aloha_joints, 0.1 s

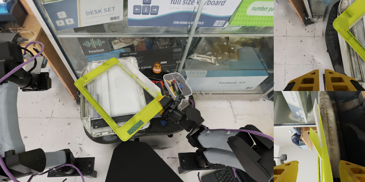R joints 32 70 3 65 -12 90, 250 -116 160, 73 68 -4, -3 -3 -100, 46. L joints 13 77 97 -83 6 12, 275 352 309, 47 -1 -88, -2 -100 0, 3. Camera -113 -7 852, 53 -1 -85, -4 -100 -1
[0.225, 1.346, 1.692, -1.447, 0.113, 0.207, 0.03, 0.553, 1.218, 0.045, 1.130, -0.204, 1.564, 0.50]

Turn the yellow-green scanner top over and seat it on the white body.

[0.225, 1.346, 1.692, -1.447, 0.113, 0.207, 0.02, 0.786, 1.264, 0.049, 1.172, 0.184, 1.583, 0.49]
